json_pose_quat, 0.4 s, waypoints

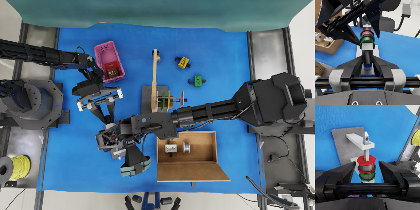R -134 127 115, -19 46 -87, -29 82 50, 54. L -63 155 113, -88 -31 -36, -33 94 -1, 18. Camera -132 -15 771, 19 0 -98, 2 -100 1
{"right": {"position": [-0.134, 0.127, 0.115], "rotation": [0.055, 0.165, -0.952, -0.253], "gripper": 0.054}, "left": {"position": [-0.063, 0.155, 0.113], "rotation": [0.558, 0.137, -0.812, 0.099], "gripper": 0.018}}

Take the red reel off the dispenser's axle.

{"right": {"position": [-0.133, 0.127, 0.112], "rotation": [0.054, 0.165, -0.951, -0.256]}, "left": {"rotation": [0.559, 0.137, -0.812, 0.099], "gripper": 0.014}}
